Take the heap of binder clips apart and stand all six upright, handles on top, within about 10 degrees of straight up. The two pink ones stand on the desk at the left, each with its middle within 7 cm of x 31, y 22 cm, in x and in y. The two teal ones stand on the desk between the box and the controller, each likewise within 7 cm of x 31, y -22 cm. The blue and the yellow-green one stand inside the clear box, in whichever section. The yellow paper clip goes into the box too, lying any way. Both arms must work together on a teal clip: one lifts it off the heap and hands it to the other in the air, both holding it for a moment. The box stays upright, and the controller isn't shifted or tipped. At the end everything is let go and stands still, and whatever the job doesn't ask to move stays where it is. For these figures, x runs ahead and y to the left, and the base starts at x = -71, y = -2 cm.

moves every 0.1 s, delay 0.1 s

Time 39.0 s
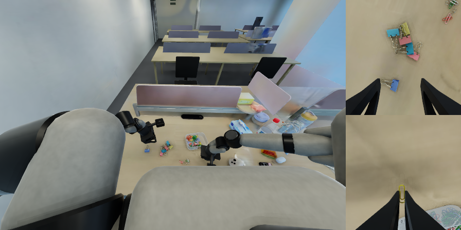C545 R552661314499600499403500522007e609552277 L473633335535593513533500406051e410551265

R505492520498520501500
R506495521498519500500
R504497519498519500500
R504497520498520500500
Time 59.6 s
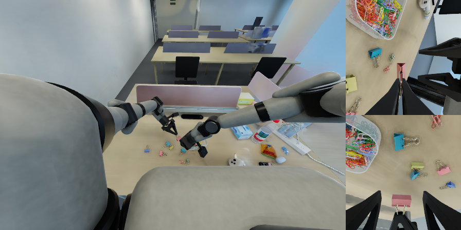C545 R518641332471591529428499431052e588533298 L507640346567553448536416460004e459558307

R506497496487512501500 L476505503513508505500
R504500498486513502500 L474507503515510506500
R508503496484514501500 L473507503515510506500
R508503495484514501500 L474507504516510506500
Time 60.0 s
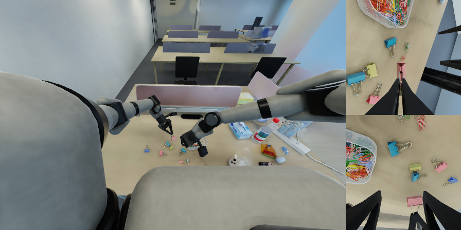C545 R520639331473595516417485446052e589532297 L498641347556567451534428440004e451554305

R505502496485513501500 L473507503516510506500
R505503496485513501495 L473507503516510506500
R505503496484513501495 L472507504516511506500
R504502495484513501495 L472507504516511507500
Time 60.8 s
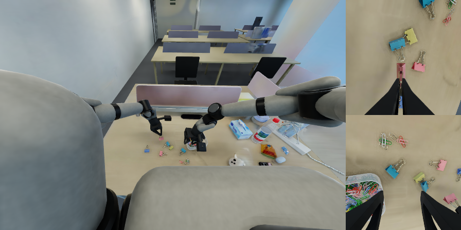C545 R523639329469594489406468489047e589536298 L481647350533590472520464409004e436549297

R501501496485512502500 L473506504516511506500
R500501494485513502500 L475507504515510506500
R501501494484513501500 L477508503514509506500
R502501495484512502495 L483511502511507504500
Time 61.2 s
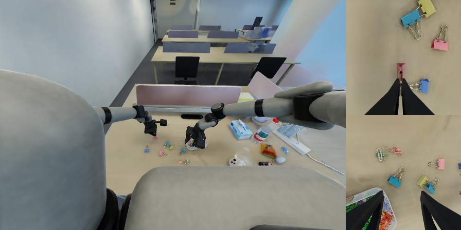C545 R524639328462589474408466517047e589540298 L469651351520598491506490401004e430546293

R501501496485512502495 L488515500508506503500
R500501495485512502495 L494515499504503501500
R500500494485512502500 L497514496
R500500496485513502500 L498508499
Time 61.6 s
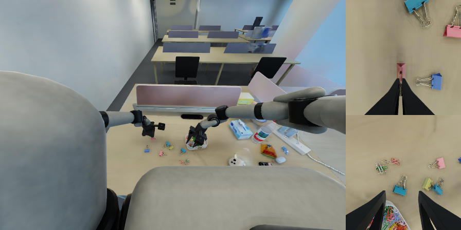C545 R525639327454581464414469541040e589544298 L465655351517599499499499400004e429547291

R501500496484513502500 L502503500
R503500496484513502500 L503501501
R503500495485512502500
R504501496485513502500
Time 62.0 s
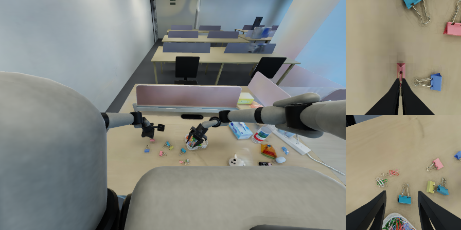C545 R524639325444571456424478561040e590547297 L465657351517599498499498400004e429548291

R505502498485514501500
R506502498485514501495
R505501497485513502495
R506501498485513501495
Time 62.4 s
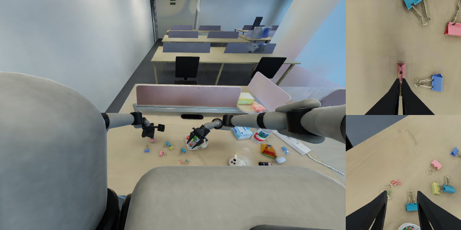C545 R524638324434559454437490577036e592550295 L465657351517599499499499400004e429548291

R506502497484514501500
R505500497484514502500
R505501496485513502500
R502500496485513502500
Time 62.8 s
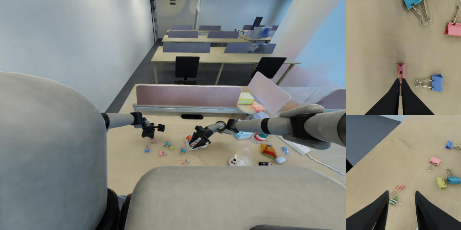C545 R527639325425550456452505588033e594553293 L465657351517599499499499400004e429548291

R502499497485513502500
R503499497485513502500
R503499497485513502500
R503499496484513503495
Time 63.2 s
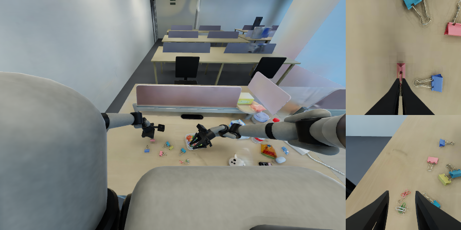C545 R527638324416539463471524592033e597554290 L465657351517599499499499400004e429548291

R503499496484513503495
R503500496486512502495
R503499497488510502500
R502499498491508501500
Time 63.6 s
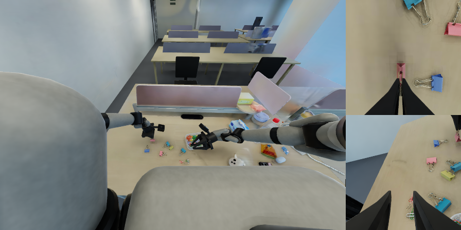C545 R528638323409529471485542590027e600555287 L465657351517599499499499400004e429548291

R502500498494506501500
R501500499497503501500
hold
hold
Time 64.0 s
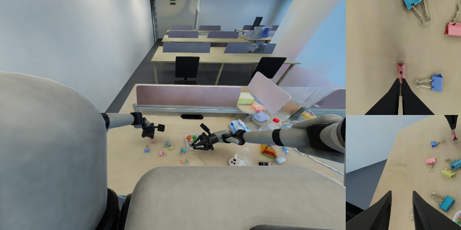C545 R528638323407527475490547587026e601555286 L465657351517599499499499400004e429548291

hold
hold
L500503500500500500506
L499507500
L500511499
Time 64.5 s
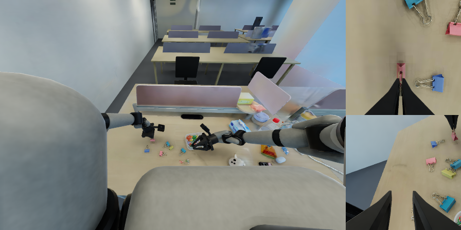C545 R528638323407526475490548587026e601555286 L465658351517599499499499400004e430549291

L500514498500500499500
L501510499
L500506498
hold
